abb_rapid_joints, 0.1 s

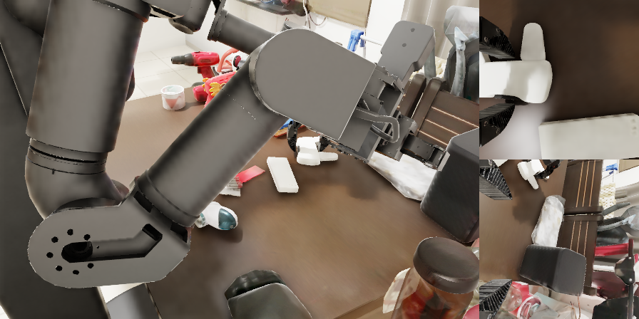R joints 22 -12 -30 -153 1 72 45, 374 -329 273, 78 23 -58, 26 -96 -3, 105. L joints -57 1 -74 -33 -33 3 -67, 518 46 18, 0 0 -100, -85 52 0, 67. Camera -109 -639 598, 41 71 -56, 86 -50 -1
T_ROB_R: MoveAbsJ [22.0,-11.7,-29.8,-153.0,0.7,71.9,45.5], vmax, fine, tool0;
T_ROB_R: g_MoveTo 105.2;
T_ROB_L: MoveAbsJ [-57.3,0.7,-73.9,-33.4,-33.3,3.1,-67.1], vmax, fine, tool0;
T_ROB_L: g_MoveTo 67.2;

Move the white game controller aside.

T_ROB_L: g_MoveTo 72.2;
